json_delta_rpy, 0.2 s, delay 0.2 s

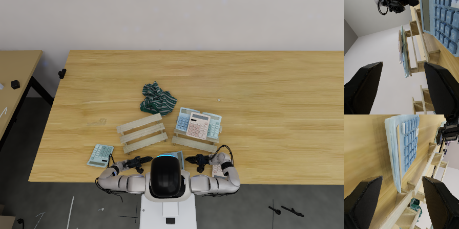R 183 -114 65, 12 86 -50, -1 50 86, 45. L 190 109 88, 26 -96 6, 26 1 -97, 46. Camera -166 -20 1192, 51 0 -86, 0 -100 0

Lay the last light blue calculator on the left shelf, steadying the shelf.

{"right": {"position": {"x": -0.7, "y": 0.8, "z": -0.1}, "grip": 0.55}, "left": {"position": {"x": -0.2, "y": 0.8, "z": 0.2}, "rotation": {"roll": 0.0, "pitch": 0.0, "yaw": -0.1}}}
